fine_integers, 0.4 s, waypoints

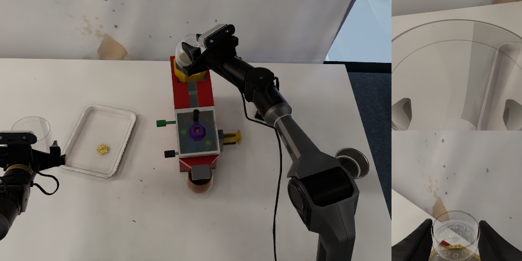R 572 -8 306, 74 65 -17, 66 -75 0, 39. L 345 394 158, 81 23 -55, 13 -97 -21, 85. Camera -5 -18 854, 50 0 -86, 2 -100 1
57158,-838,30587,-19707,-7477,-16604,3949,34451,39426,15822,-25620,-223,-13374,8532

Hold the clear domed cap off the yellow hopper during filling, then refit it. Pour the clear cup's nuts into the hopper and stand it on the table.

57158,-838,30587,-19629,-7527,-16581,3290,27850,45315,13322,-24165,-5896,-14574,6998
